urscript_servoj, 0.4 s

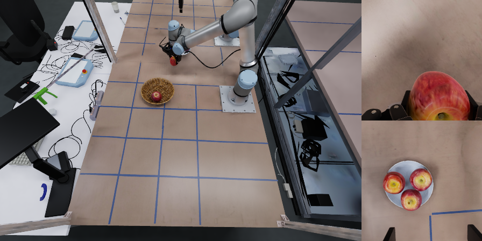R joints 92 -93 95 -90 -91 5, 451 -225 327, -5 -1 -100, -5 -100 1, 88. L joints -111 -114 -104 -51 90 -71, 499 45 57, 0 0 -100, 77 -64 0, 67. Camera 452 1122 1017, -2 -47 -88, -100 -2 3
servoj([1.6055, -1.6284, 1.6542, -1.5640, -1.5878, 0.0856]) # right
rq_move(0) # right
servoj([-1.9306, -1.9924, -1.8183, -0.8863, 1.5686, -1.2431]) # left
rq_move(61) # left

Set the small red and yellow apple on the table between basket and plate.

servoj([-1.9347, -2.0329, -1.8360, -0.8284, 1.5688, -1.2477]) # left
rq_move(179) # left
